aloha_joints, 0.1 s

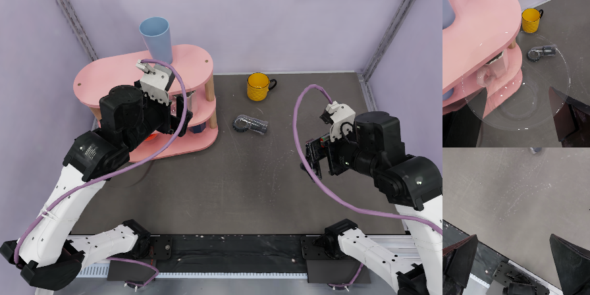R joints 24 48 78 -69 -8 0, 170 -208 317, 64 43 -64, 50 -86 -8, 89. L joints -36 60 83 -42 -8 -1, 270 149 396, 84 -42 -33, -46 -89 -2, 75. Camera -165 10 960, 49 4 -87, 1 -100 -4
[-0.622, 1.045, 1.442, -0.737, -0.147, -0.013, 0.85, 0.418, 0.841, 1.354, -1.205, -0.131, -0.008, 1.00]

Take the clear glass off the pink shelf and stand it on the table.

[-0.747, 1.014, 1.138, -0.406, -0.187, -0.038, 0.39, 0.403, 0.846, 1.372, -1.224, -0.169, -0.056, 1.00]
